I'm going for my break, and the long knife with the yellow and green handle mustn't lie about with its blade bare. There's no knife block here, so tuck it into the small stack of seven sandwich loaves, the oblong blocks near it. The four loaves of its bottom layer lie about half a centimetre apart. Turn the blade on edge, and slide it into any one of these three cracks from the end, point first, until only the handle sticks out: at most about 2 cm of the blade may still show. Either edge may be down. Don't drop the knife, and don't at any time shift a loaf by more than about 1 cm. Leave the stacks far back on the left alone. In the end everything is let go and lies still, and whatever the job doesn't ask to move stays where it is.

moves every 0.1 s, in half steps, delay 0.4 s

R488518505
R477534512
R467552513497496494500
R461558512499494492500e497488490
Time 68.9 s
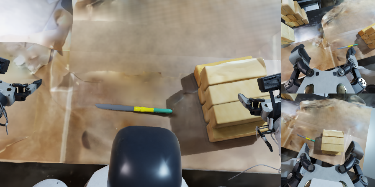C575 R583752318481559579597498525121e626764217 L412745328524557579595501470120e365753221

R457564512497492492500e497490494
R475546506495496494500
R472544505497494492500
R463550508499490488500
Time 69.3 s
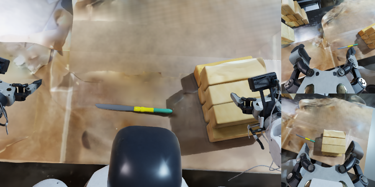C575 R578759321481558579596496526121e626764216 L412745328524557579595501470120e365753221

R452564507496488484500
R466542505499492490500
R465540507499488488494
R461548516498486482494
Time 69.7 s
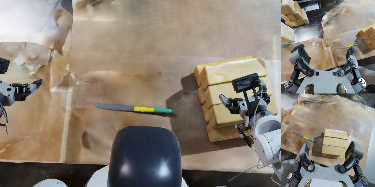C575 R572768322481560577595491530121e626763217 L412745328524557579595501470120e365753221

R447558515496482482500
R443554518496480484488
R444554520496480480488
R449546517496482482493
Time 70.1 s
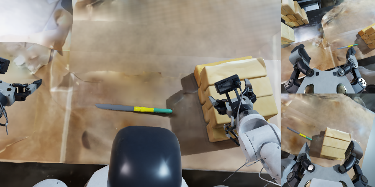C575 R566778325483563576591480536117e627769226 L412745328524557579595501470120e365753221

R447548513498482482485e485506550
R449552511498482480486e486496544
R450552507498482478492
R450552503498482480484
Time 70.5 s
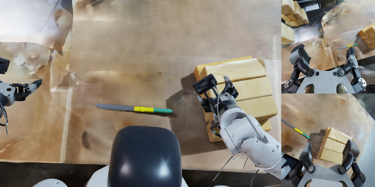C575 R556789328484567572582469548104e625783246 L412745328524557579595501470120e365753221

R450556499496482480485
R449558497496484480491e478494546
R468534497499490488500e492478525
R473532493499490486485
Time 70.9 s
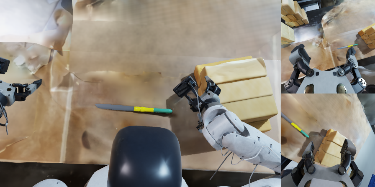C575 R547799331485570570570458557088e621785256 L412745328524557579595501470120e365753221

R465544489498486482485
R452558483496482480490
R471536489499490488500
R477536486499490486486
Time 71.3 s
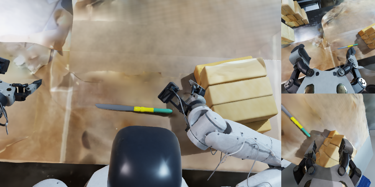C575 R539809331487573567559451564073e617785264 L412745328524557579595501470120e365753221

R470548481498486482486e479474534
R463556473498482478491
R469554473500482478487
R473558468498482478489
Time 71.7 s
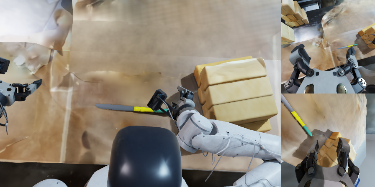C575 R532818328489575565548446569058e613784271 L412745328524557579595501470120e365753221

R475556468498484478493e460462544
R475556474498484478495e452466547
R478560480500482478500
R480560482498484480500
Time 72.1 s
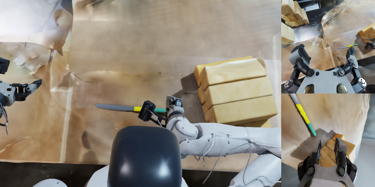C575 R525829323493577564531441575040e607780278 L412745328524557579595501470120e365753221

R488540485497492488500e461478528
R492532499499496494500e470474521
R495532511502496496500
R497534508
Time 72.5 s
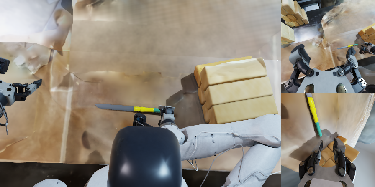C575 R521840318497578562513439578033e599775287 L412745328524557579595501470120e365753221

R496528504500498496500e473480517
R496524500e468468517
R499514506
R498514504
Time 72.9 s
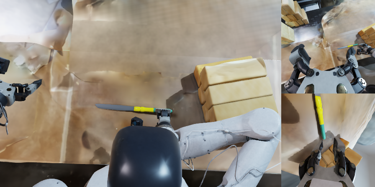C575 R519848318498579562508439579033e593773291 L412745328524557579595501470120e365753221

R498512504e477476510
R498512502500498498500e473468511
R501506506
R498510504
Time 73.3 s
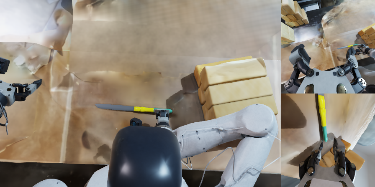C575 R518852318499579561506439579033e588770293 L412745328524557579595501470120e365753221

R498508502
R500504500e482480506
Re484478506
R500498504
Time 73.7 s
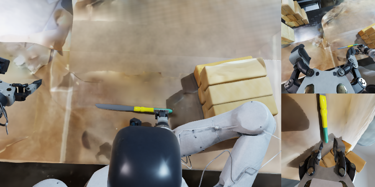C575 R518854318499579561505439579033e585766295 L412745328524557579595501470120e365753221

hold
hold
hold
hold
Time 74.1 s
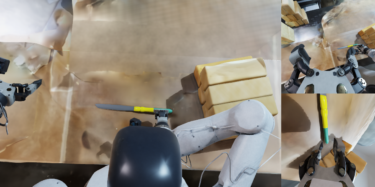C575 R518855319499579561505439579033e583765295 L412745328524557579595501470120e365753221

R508512503
R517524504
R523532508
R519532508e500500500
R515524507498500498500e494494503
R509518509
R505516514
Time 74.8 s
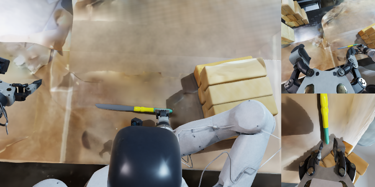C575 R519858319499579562505438579033e584765295 L412745328524557579595501470120e365753221

R503516510
R503512506
R502510504500498500494
R501510506500498500494
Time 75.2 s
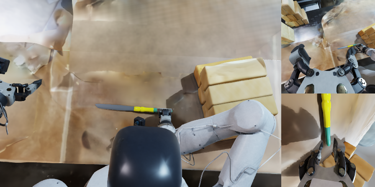C575 R522862321499579561505439579033e584766295 L412745328524557579595501470120e365753221

R503510506
R502508504
R500508504500500500494
R500508504500500500494
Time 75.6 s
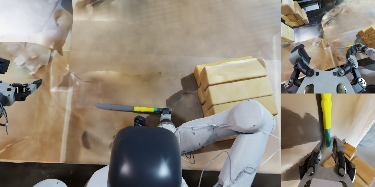C575 R522865323499579561504439579029e584767295 L412745328524557579595501470120e365753221

R500506502500500500475
R500504500500500500478
R500500500500500500483
R500500500500500500483
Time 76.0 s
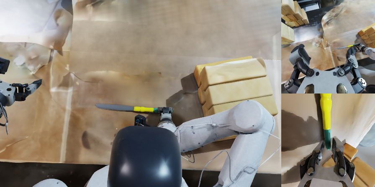C575 R522866324499579561504439579024e584768295 L412745328524557579595501470120e365753221

R500500500500500500483
hold
hold
hold
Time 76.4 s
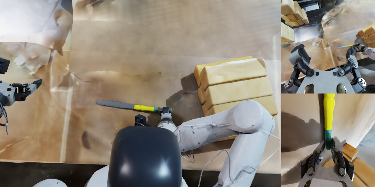C575 R523867324499579561504439579018e584768295 L412745328524557579595501470120e365753221

hold
R497494494497502506490
R497488490493506511490
R494478484486510521490
R492470479481514530490
R492466479481516532490
R490468479481514532490
R492472479481514532490
R492474477483514534490
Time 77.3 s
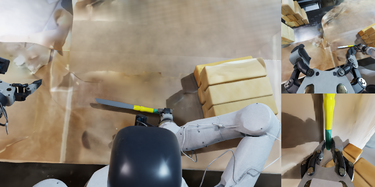C575 R522864321493584555515447583018e590768292 L412745328524557579595501470120e365753221

R490474475483512534490
R492476475481512534490
R490476477483512534490
R490478475483512534490
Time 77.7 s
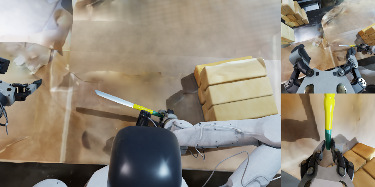C575 R520858316478587544534465587018e604769282 L412745328524557579595501470120e365753221

R489480473483512536490
R490480475485512536490
R488482475485512534490
R485482473483512534490
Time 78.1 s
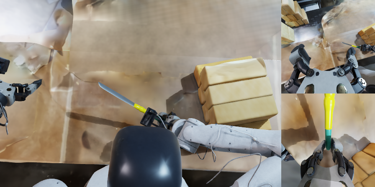C575 R517854311460585535547486587018e614772271 L412745328524557579595501470120e365753221

R486482475483514534490
R484482477485516534490e517520452
R482486478485516534490
R480488478483518532490
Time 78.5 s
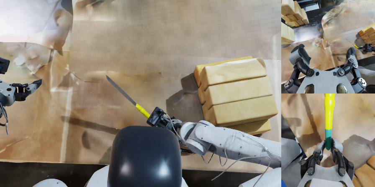C575 R514849306442576530555509583018e620776260 L412745328524557579595501470120e365753221

R480492484481520528490
R477492486480522526490
R477494494480524524490
R477496494480526522490
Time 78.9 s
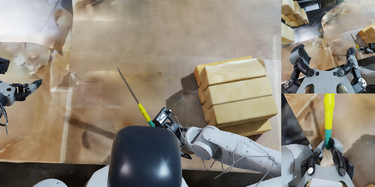C575 R510846301428563530559532575018e623779252 L412745328524557579595501470120e365753221

R478500500480526520490
R476500500480526520490
R477502508480528520490
R477504508480528518490
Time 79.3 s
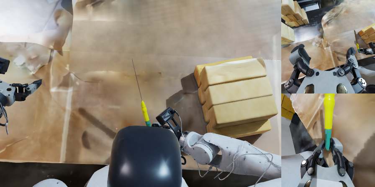C575 R506844300423553535562552558018e623782251 L412745328524557579595501470120e365753221

R479506512482528518490
R479506514484530518490
R479510516483532516490
R477510516483530516490
